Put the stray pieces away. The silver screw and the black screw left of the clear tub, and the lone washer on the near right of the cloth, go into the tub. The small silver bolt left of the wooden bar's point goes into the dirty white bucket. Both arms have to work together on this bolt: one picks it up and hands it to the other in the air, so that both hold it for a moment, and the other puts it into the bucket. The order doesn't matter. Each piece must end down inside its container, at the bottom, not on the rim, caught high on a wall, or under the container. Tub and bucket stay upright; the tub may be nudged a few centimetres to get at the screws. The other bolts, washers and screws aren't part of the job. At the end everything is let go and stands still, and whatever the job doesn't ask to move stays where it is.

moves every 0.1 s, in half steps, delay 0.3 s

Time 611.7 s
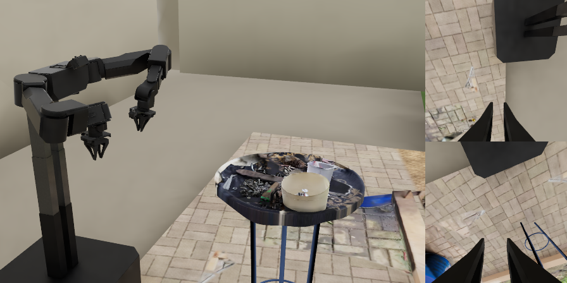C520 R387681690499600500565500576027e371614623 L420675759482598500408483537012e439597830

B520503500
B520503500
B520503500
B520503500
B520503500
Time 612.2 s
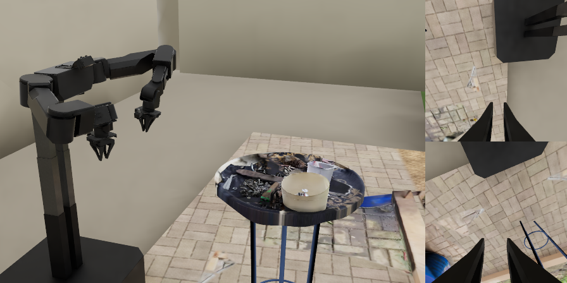C520 R392681688499600500565500576027e376614622 L425675758482598500408483537012e444597829

B520503500
B520503500
B520503500
B520503500
B520503500
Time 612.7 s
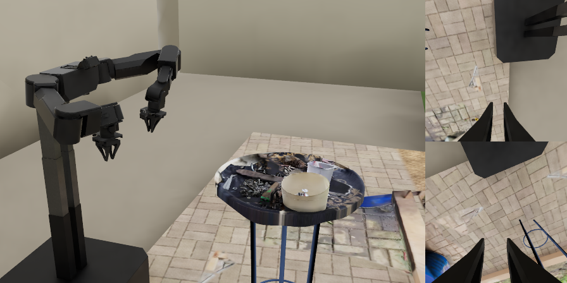C520 R399681687499600500565500576027e383614620 L432675756482598500408483537012e451597828

B520503500
B520503500
B520503500
B520503500
B520503500
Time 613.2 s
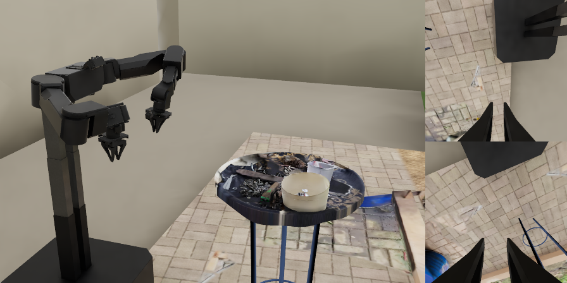C520 R405681685499600500565500576027e389614619 L438675755482598500408483537012e457597826

B520503500
B520503500
B520503500
B520503500
B520503500
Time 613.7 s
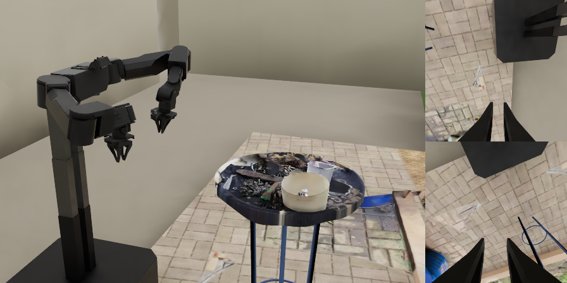C520 R411681684499600500565500576027e395614617 L444675753482598500408483537012e463597825

B520503500
B520503500
B520503500
B520503500
B520503500
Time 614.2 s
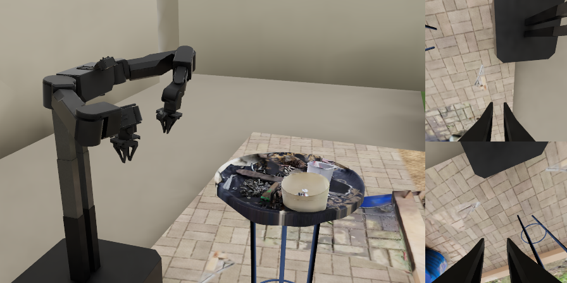C520 R417681682499600500565500576027e401614616 L450675752482598500408483537012e469597823

B520503500
B520503500
B520503500
B520502500
B520502500
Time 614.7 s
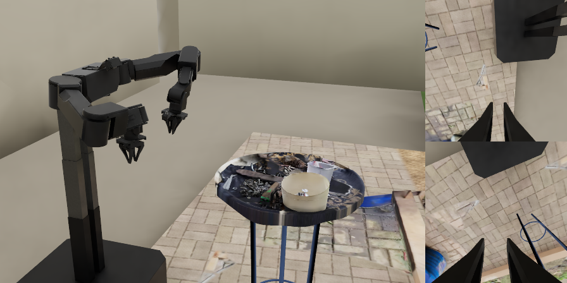C520 R423681681499600500565500576027e407614614 L456675750482598500408483537012e475597822

B520503500
B520503500
B520503500
B520503500
B520503500
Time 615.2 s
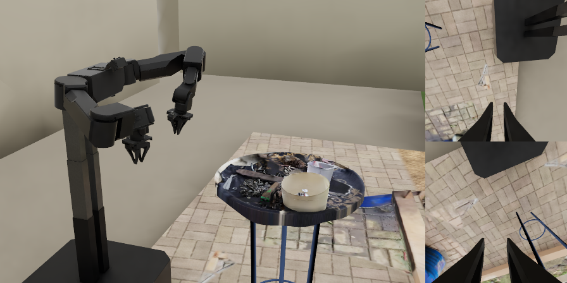C520 R429681679499600500565500576027e413614613 L462675749482598500408483537012e481597820

B520503500
B520503500
B520503500
B520503500
B520503500
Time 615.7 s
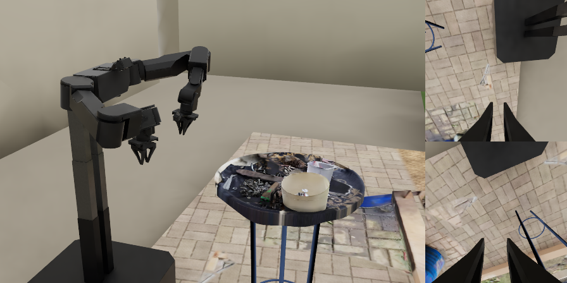C520 R434681678499600500565500576027e418614611 L467675747482598500408483537012e486597819

B520503500
B520503500
B520503500
B520503500
B520503500
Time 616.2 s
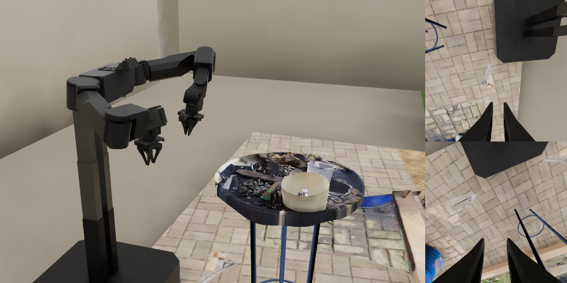C520 R441681676499600500565500576027e425614610 L474675746482598500408483537012e493597817

B520503500
B520503500
B520503500
B520503500
B520503500
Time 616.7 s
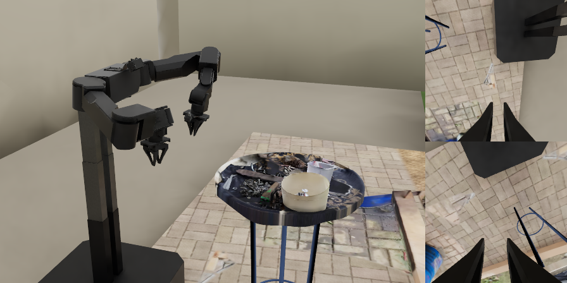C520 R447681675499600500565500576027e431614608 L480675744482598500408483537012e499597816

B520503500
B520503500
B520503500
B520503500
B520503500
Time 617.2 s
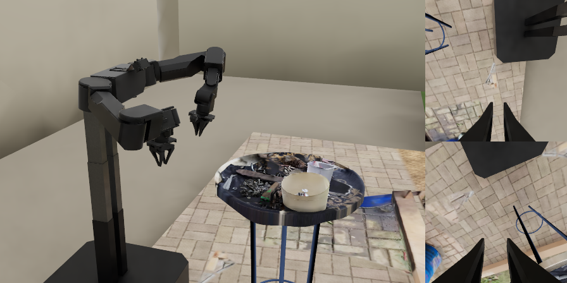C520 R453681674499600500565500576027e437614607 L486675743482598500408483537012e505597814

B520503500
B520503500
B520503500
B520503500
B520502500
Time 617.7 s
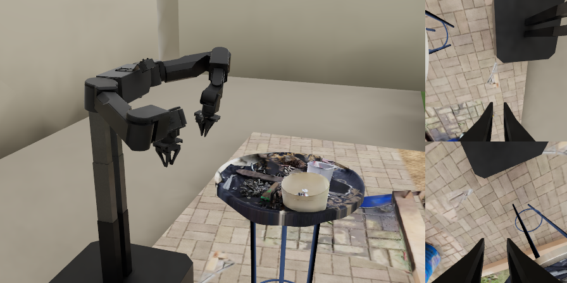C520 R459681672499600500565500576027e443614605 L492675741482598500408483537012e511597813

B520502500
B520503500
B520503500
B520503500
B520503500
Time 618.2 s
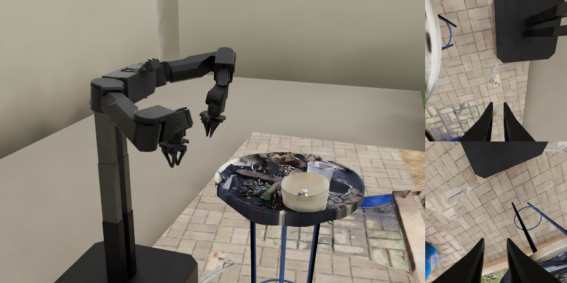C520 R465681671499600500565500576027e449614604 L497675740482598500408483537012e517597811

B520503500
B520503500
B520503500
B520503500
B520503500
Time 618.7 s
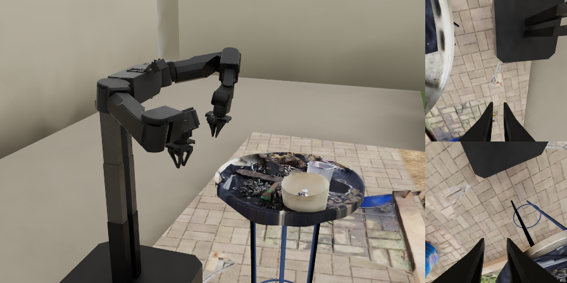C520 R470681669499600500565500576027e454614603 L503675739482598500408483537012e522597810

B520503500
B520503500
B520503499
B520503500
B520503500
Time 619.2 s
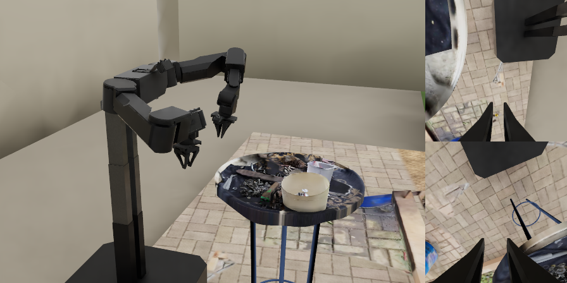C520 R477681668499600500565500576027e461614601 L509675737482598500408483537012e529597808

B520503500
B520503500
B520503500
B520503500
B520503500
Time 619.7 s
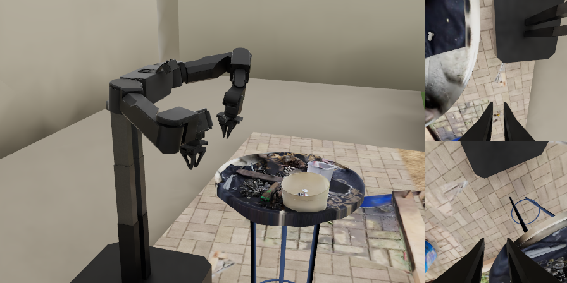C520 R483681666499600500565500576027e467614600 L515675735482598500408483537012e535597807

B520503500
B520503500
B520503500
B520503500
B520503500
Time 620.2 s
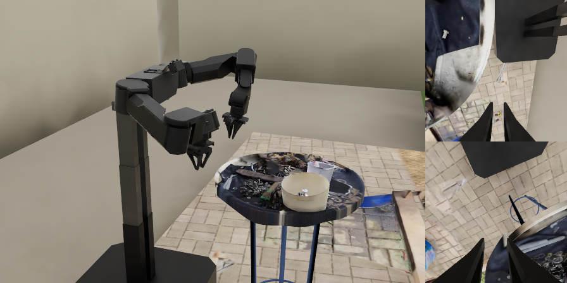C520 R489681665499600500565500576027e473614598 L521675734482598500408483537012e541597805

B520503500
B520503500
B520503500
B520503500
B520503500
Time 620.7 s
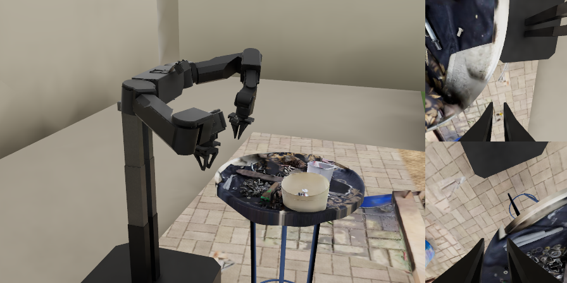C520 R495681663499600500565500576027e479614597 L527675733482598500408483537012e547597804

B520503500
B520503500
B520502500
B520502500
B520503500
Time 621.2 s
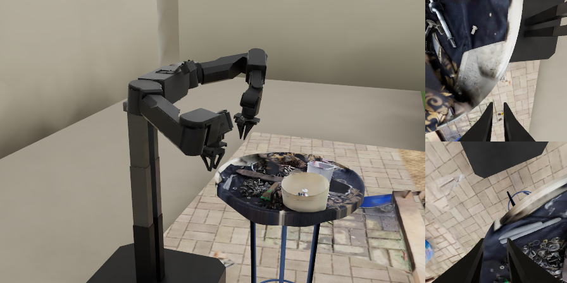C520 R501681662499600500565500576027e485614595 L533675731482598500408483537012e553597803

B520503500
B520503500
B520503500
B520503500
B520503500
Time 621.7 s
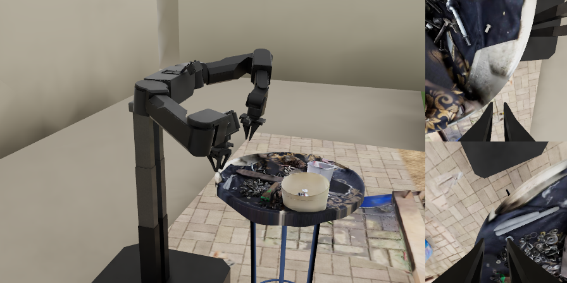C520 R507681660499600500565500576027e491614594 L539675730482598500408483537012e559597801

B520503500
B520503500
B520503500
B520503500
B520503500
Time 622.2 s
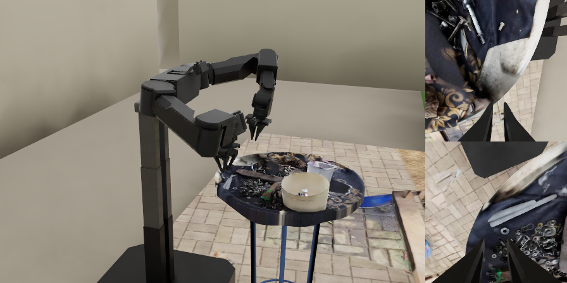C520 R513681659499600500565500576027e497614592 L545675728482598500408483537012e565597800

B520503500
B515502500
B510502500
B506502500
hold
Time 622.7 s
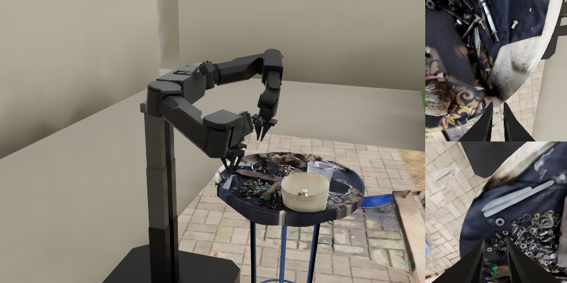C520 R518681658499600500565500576027e502614591 L551675727482598500408483537012e570597798

hold
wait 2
R504518501504500501500
R506532500
R503542503506504504500
R501536504506502504500
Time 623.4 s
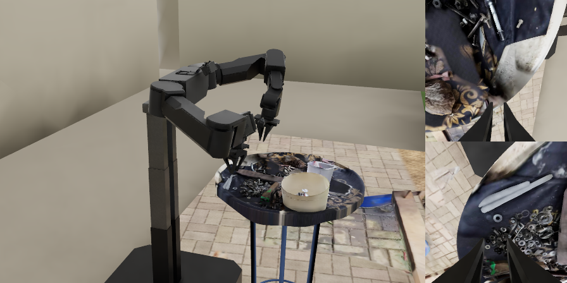C520 R520681657499600500565500576027e504614590 L553675726482598500408483537012e573597798

R503528503
R501524502e500508500
R498522501e503500501
R495518497
R499516498
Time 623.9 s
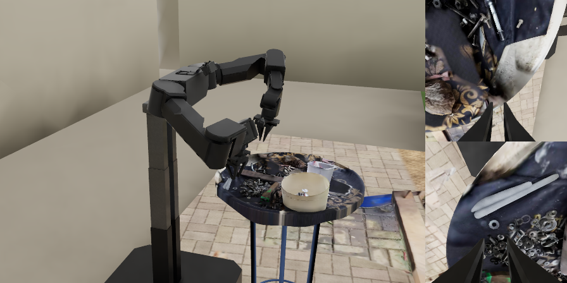C520 R522687658499600504564498577027e503622590 L553675726482598500408483537012e573597798

R497520499
R496518499
R494516502e503498501
R496510501e504492501
R496504495
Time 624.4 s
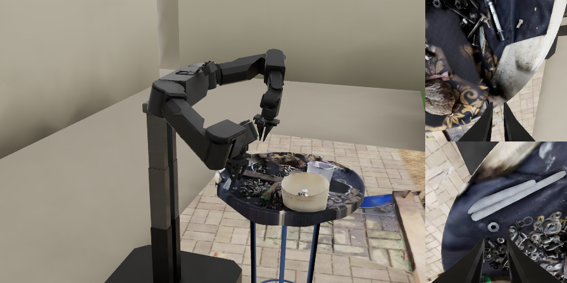C520 R522691657500600504564497577027e503623590 L553675726482598500408483537012e573597798

hold
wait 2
R500508500501502502500
R501514497
R503518497
R497516499501502504500
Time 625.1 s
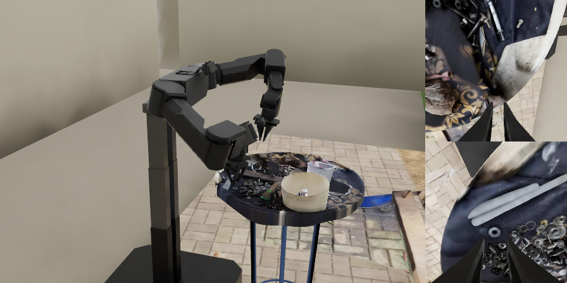C520 R522692658498600505564498577027e504623590 L553675726482598500408483537012e573597798

R496514501e503494501
R503514501e505490503
R497510497
R501508497
R500506500
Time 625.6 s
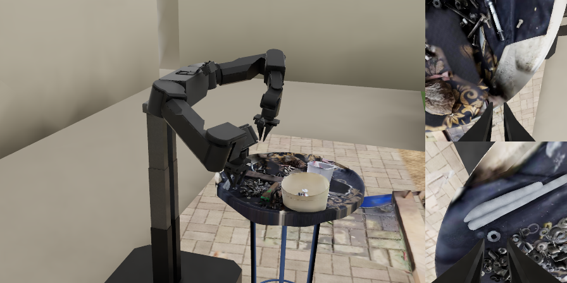C520 R522696657497600505565498576027e503625590 L553675726482598500408483537012e573597798

R498504501e504492501
Re504490501
hold
hold
hold
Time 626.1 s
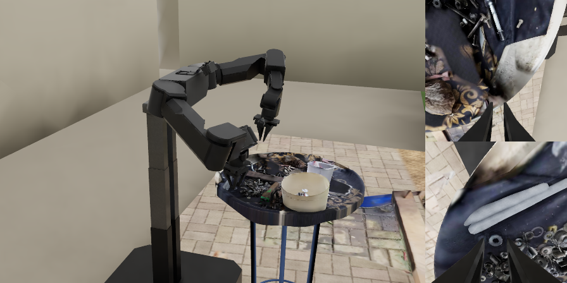C520 R521697657497600505565498576027e504624591 L553675726482598500408483537012e573597798

hold
R503502501
R501506502
R499508503
R496510501
R496508501e505492503
R495508504e505492503
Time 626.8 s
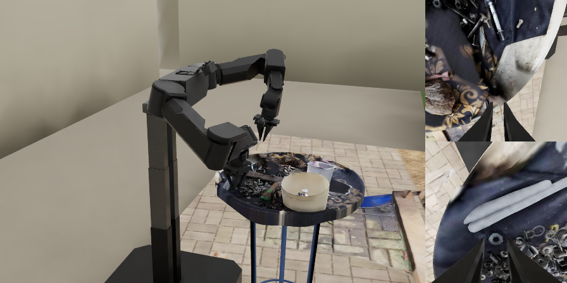C520 R522697657498600504565498576027e504623591 L553675726482598500408483537012e573597798

R496502499
hold
R496502499
R496502499
hold
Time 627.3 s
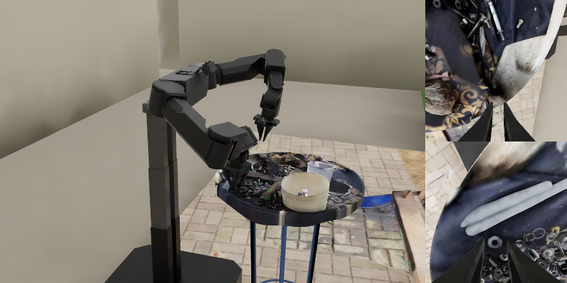C520 R522698657498600505565498576027e505623591 L553675726482598500408483537012e573597798

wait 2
R498502501501500502494
R498502501501500502494
R498500501500500500488
R501500502502500499488
R501500504502502499490
R503500503502502499491
R501500504502502499494
R503500503502502499494
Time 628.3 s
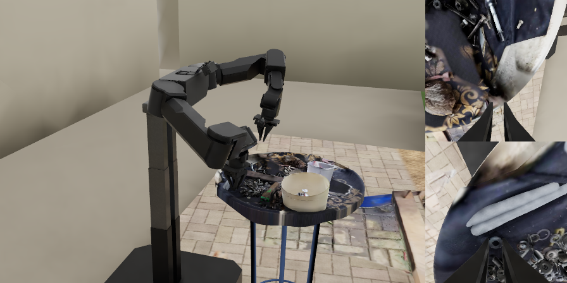C520 R521698656497600504564499577016e505622591 L553675726482598500409483537012e573597797

R501498504502502499504
R503500503
R501500504
R501498504
R501498504
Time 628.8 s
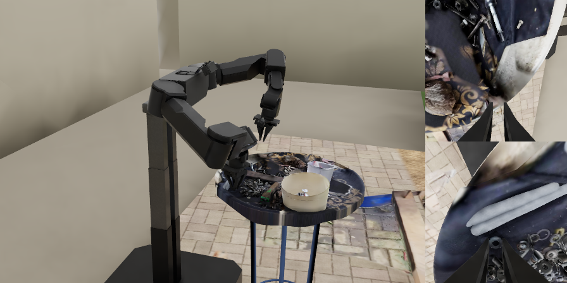C520 R521698656497600504564499577015e505622591 L553675726482598500409483537012e573597797

R501500504
R501500504
R501500504
R501490504
R501482504
R511458502503512501500
R527432499501522497500
R535446492497516492500e505430503 Le499486492
R534454495497520497500e506438506 Le499486492
R538450500498530501500
